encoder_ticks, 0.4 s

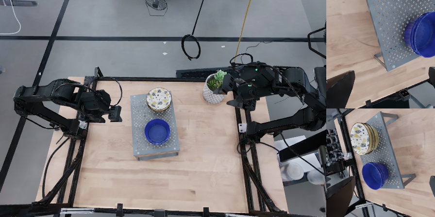R joints -9 63 97 -83 2 92, 52 -241 378, 17 63 -76, -19 -73 -65, 81. L joints -3 77 95 -85 -2 -88, -27 193 311, -1 -39 -92, -9 -92 38, 80. Camera -308 -45 1053, 42 4 -91, 4 -100 -3
1947,2765,3147,1101,2066,3095,81,2018,2925,3127,1078,2028,1046,80

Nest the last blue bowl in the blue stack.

done
